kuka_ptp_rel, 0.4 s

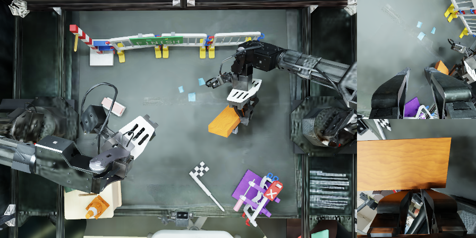R joints -35 14 26 39 93 -15, 21 -198 114, -82 -11 -56, 50 -59 -63, 11. L joints -14 -4 3 25 82 -153, -4 83 253, 38 -23 -89, 63 -64 44, 19. Camera 8 -8 853, 2 3 -100, 0 -100 -3

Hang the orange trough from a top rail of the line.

R: PTP_REL {A1 3.73, A2 10.68, A3 -6.43, A4 11.97, A5 7.27, A6 -3.39}
R: GRIP(0.0)
L: PTP_REL {A1 -8.49, A2 6.47, A3 -4.56, A4 8.71, A5 7.03, A6 4.26}
L: GRIP(19.9)
